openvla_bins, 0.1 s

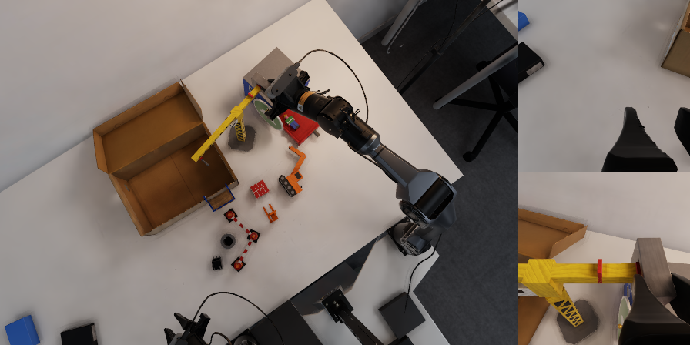R 25 -218 855, -61 -44 66, 64 -76 10, 22. L -211 378 830, -67 -31 68, 54 -83 15, 35. Camera 1088, 0 -16 -99

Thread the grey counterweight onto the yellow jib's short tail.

128 129 128 127 129 128 0 128 128 128 128 128 128 91
